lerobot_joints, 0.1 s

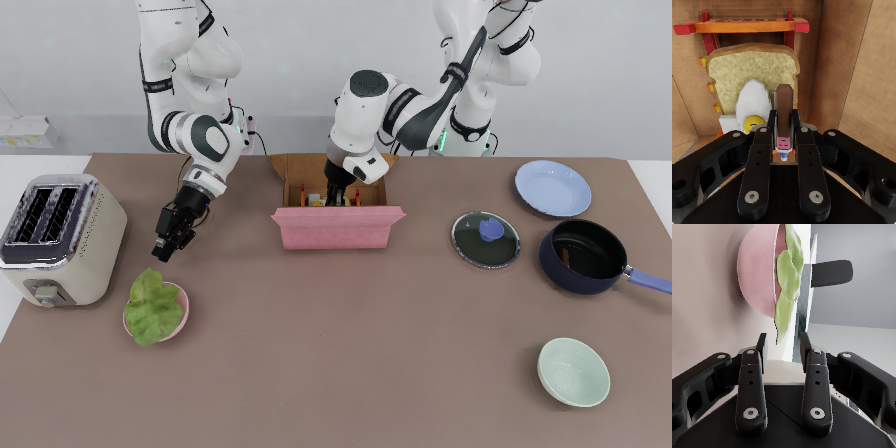R joints -13 1 23 -154 -141 123 74, 555 -413 81, 90 -37 -22, 20 -8 98, 34. L joints -23 9 -26 -118 -3 136 -134, 436 -35 104, 5 -20 -98, 100 3 5, 17. Camera 1052 -32 900, -58 1 -81, 0 100 2
{"right_j1.pos": -13.4, "right_j2.pos": 1.2, "right_j3.pos": 23.0, "right_j4.pos": -153.9, "right_j5.pos": -140.9, "right_j6.pos": 122.6, "right_j7.pos": 73.9, "right_grip.pos": 39, "left_j1.pos": -22.6, "left_j2.pos": 9.5, "left_j3.pos": -25.8, "left_j4.pos": -117.9, "left_j5.pos": -2.6, "left_j6.pos": 136.4, "left_j7.pos": -134.5, "left_grip.pos": 20}

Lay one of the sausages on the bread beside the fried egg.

{"right_j1.pos": -13.4, "right_j2.pos": 1.3, "right_j3.pos": 23.0, "right_j4.pos": -153.8, "right_j5.pos": -140.8, "right_j6.pos": 122.6, "right_j7.pos": 73.8, "right_grip.pos": 39, "left_j1.pos": -22.6, "left_j2.pos": 9.7, "left_j3.pos": -25.8, "left_j4.pos": -117.8, "left_j5.pos": -2.8, "left_j6.pos": 136.3, "left_j7.pos": -134.2, "left_grip.pos": 0}
